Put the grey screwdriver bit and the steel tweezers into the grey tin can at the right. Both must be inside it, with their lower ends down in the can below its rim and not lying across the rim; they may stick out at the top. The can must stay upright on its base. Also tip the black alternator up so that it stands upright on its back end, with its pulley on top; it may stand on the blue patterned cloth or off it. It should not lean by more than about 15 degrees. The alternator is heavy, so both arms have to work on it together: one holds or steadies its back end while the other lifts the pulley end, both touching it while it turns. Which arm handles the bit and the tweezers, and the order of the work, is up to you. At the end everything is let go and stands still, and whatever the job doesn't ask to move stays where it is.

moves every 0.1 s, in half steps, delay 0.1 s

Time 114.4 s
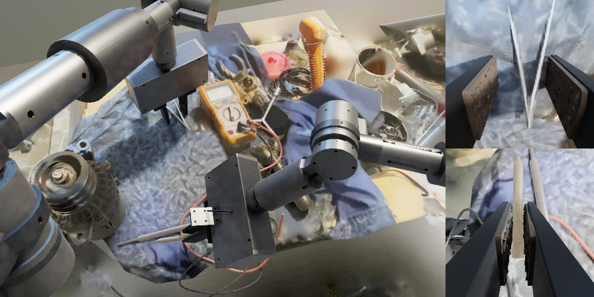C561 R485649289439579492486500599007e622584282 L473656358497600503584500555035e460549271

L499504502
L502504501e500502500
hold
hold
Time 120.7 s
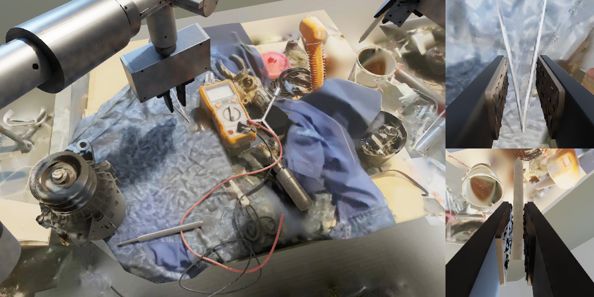C561 R568599372501587549417474549007e652560319 L475647358498600505584499554020e449548271

R562576562478518484494e470510490
R561578543478514484494e473510491
R555570525481512487494e477508492
R544556512484508490494e483506493
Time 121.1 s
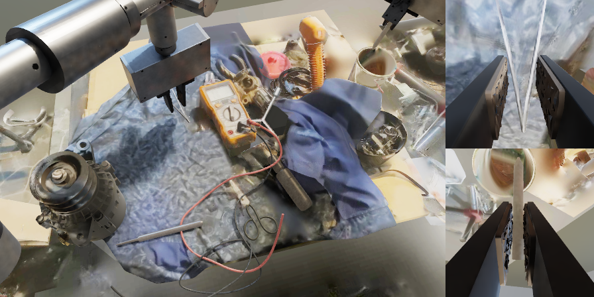C561 R582616385518593533422493562007e646562317 L475647358498600505584499554020e449548271

R528534505489504493494e489504495
R510512501e494502498
R500502500
hold
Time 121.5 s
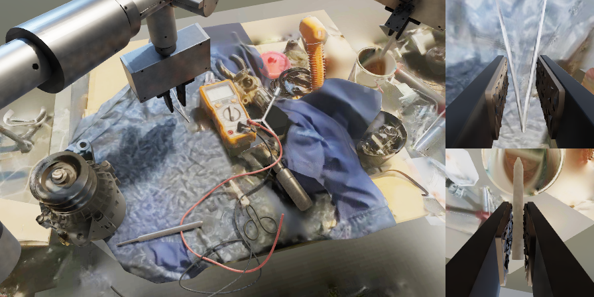C561 R587622386523594526424501565007e644563316 L475647358498600505584499554020e449548271

hold
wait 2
R498510499 L509490498499498498500
R497522497 L516480496497496497500
R495526497 L516480496497494497500
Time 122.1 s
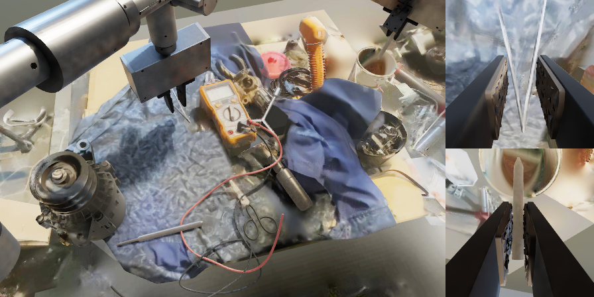C561 R586623386522594527423500564007e644563316 L475646357498600503583500555020e448548271

R495526497 L518478496499494496500
R495526497 L518478495499496496500
R495526497e486516484 L516480494497496497500
R495520497e486516484 L511486497
